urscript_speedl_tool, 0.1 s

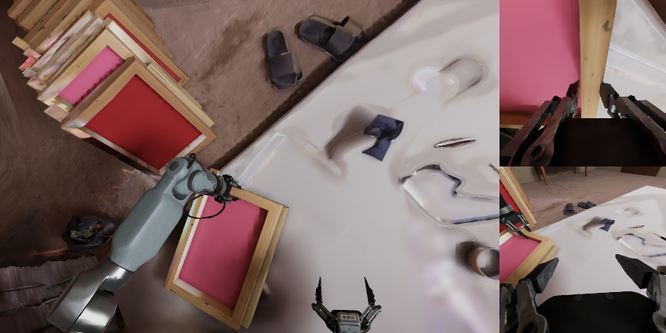R -2 728 -142, -5 57 82, 100 0 6, 101. L -331 882 83, 15 98 -9, 36 3 93, 33. Camera 951, -31 93 19, 95 31 0

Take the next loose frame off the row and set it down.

speedl(in_tool([0.000, 0.000, 0.000, 0.00, 0.00, 0.00]), a=5) # right
rq_move(0) # right
speedl(in_tool([0.000, 0.000, 0.000, 0.00, 0.00, 0.00]), a=5) # left
rq_move(255) # left
